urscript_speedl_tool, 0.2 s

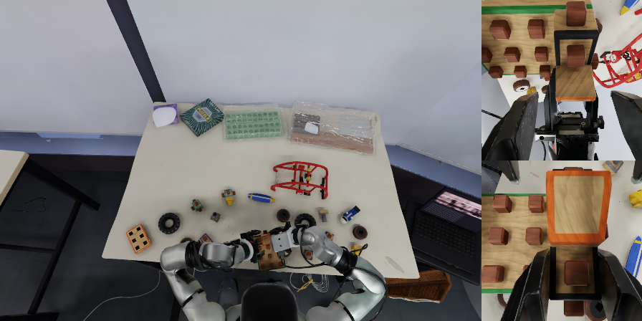R 108 894 181, -63 76 15, -19 -33 92, 31. L 64 854 158, 58 72 38, -19 -33 92, 57. Camera 1021, 0 88 48, 100 0 0

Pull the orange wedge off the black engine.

speedl(in_tool([0.000, 0.000, 0.000, 0.00, 0.00, 0.00]), a=5) # right
rq_move(201) # right
speedl(in_tool([0.002, 0.001, 0.028, -0.02, 0.01, -0.01]), a=5) # left
rq_move(79) # left
